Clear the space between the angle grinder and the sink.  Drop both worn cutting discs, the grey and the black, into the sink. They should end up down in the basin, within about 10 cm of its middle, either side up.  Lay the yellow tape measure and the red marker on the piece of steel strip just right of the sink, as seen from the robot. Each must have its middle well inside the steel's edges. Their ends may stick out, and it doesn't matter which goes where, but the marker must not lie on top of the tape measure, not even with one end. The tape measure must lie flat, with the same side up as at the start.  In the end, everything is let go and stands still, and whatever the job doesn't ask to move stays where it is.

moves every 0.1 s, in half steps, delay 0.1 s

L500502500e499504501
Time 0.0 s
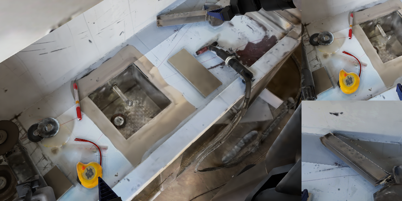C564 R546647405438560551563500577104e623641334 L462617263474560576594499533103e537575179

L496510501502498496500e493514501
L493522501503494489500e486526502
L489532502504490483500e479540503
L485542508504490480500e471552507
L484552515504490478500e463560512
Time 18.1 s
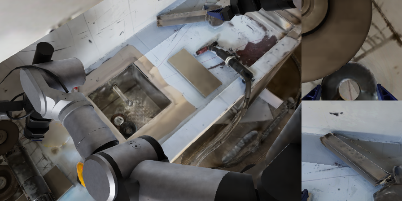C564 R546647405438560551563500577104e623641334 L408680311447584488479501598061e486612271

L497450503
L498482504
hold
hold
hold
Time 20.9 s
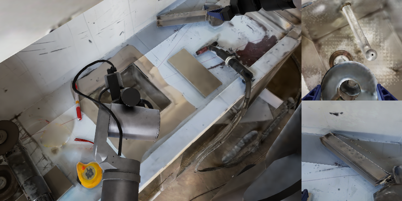C564 R546647405438560551563500577104e623641334 L474683330484584552596500530072e488615228

L485456465500500500520
L468434432
L462430416
L467430419
L480460454
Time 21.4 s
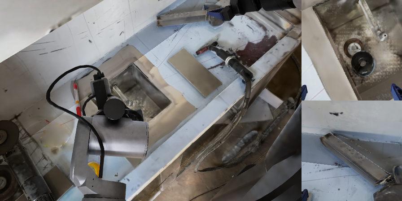C564 R546647405438560551563500577104e623641334 L467668314485584552596499530092e485604218

L492490488
hold
hold
hold
L499502496497500500500e500500500
L491512481493504501500e500498497
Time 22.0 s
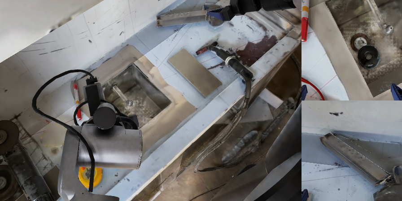C564 R546647405438560551563500577104e623641334 L466667312484584552596500530092e485598213

L481524464486510502500e500492494
L472534442480512502500e499488493
L468536429477514499500e500486492
L467534422476516497500e499484493
L467530422478518496500e499482493
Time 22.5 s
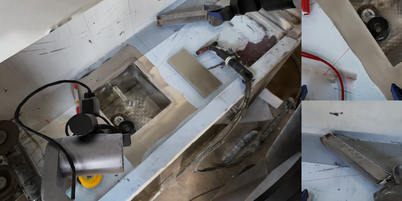C564 R546647405438560551563500577104e623641334 L461675298491592538599504515092e485596212

L471526423480518496500e499482493
L475518431483516496500e499484493
L482512441488514495500e499488496
L485508457492510494500e499490496
L489506473494504497500e499494499
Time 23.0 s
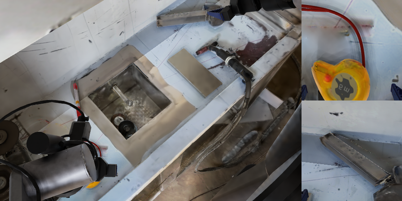C564 R546647405438560551563500577104e623641334 L456679282500596527600500498092e485593210

L492502488e500498500
L499500496
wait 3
L499516499e501512504
L499548501e504532513
L501556504e505536514
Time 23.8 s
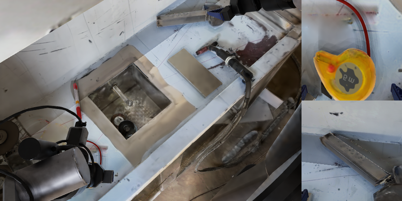C564 R546647405438560551563500577104e623641334 L455684280500597526600500498092e485593210

L503528503e502518509
L498504504
hold
hold
hold
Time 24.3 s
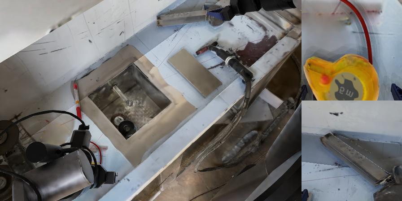C564 R546647405438560551563500577104e623641334 L455687281500597526600500498092e485597212

hold
L500502500500500500460
L500502500500500500460
L500500500500500500462
L500500500500502500472
L500500500500500500472
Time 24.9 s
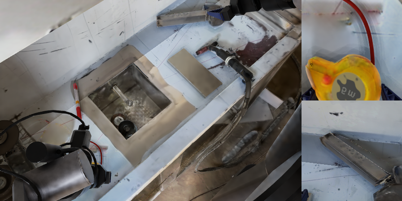C564 R546647405438560551563500577104e623641334 L455687281500597526600500498069e485596212

L500500500500500500472
L500476500
L500450500
L524434530
L551432556
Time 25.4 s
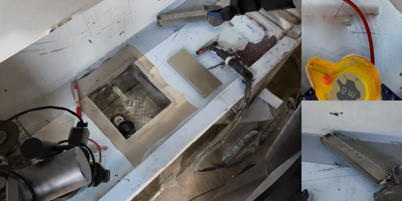C564 R546647405438560551563500577104e623641334 L456681282500597525600500499069e484594211

L561426574
L559428571
L536458543
L511486515
hold
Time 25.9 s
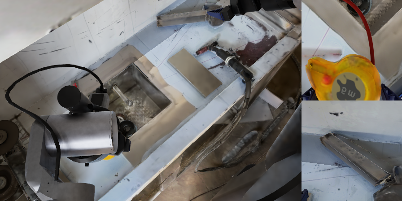C564 R546647405438560551563500577104e623641334 L468667295501597526600500498069e480592217

hold
hold
L501502504500498497490e498504504
L507510523503492494490e498516515
L519522548506484489490e495534534
L532530574507480483490e494548554
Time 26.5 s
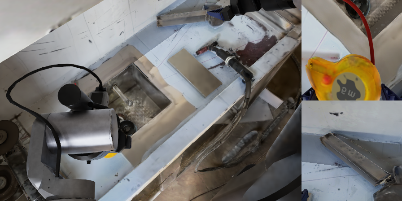C564 R546647405438560551563500577104e623641334 L470669300503596528600496504069e480596222

L546534596505478479490e492554577
L563536615502478479490e494554597
L581534629500480479490e498548617
L599528637497484481490e506538635
L609522636492488488490e515524645
